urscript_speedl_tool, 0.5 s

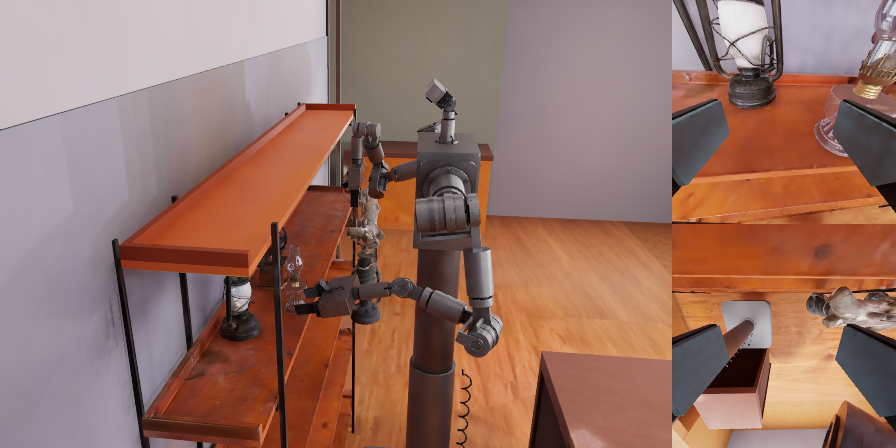R 77 701 2188, 0 100 2, 13 -2 99, 82. L -89 780 1497, -93 27 23, 23 -5 97, 82. Camera 860, 0 34 94, 100 0 0

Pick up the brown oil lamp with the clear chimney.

speedl(in_tool([0.000, 0.000, 0.000, 0.00, 0.00, 0.00]), a=5) # right
rq_move(0) # right
speedl(in_tool([-0.043, 0.077, -0.040, -0.21, -0.02, -0.16]), a=5) # left
rq_move(0) # left
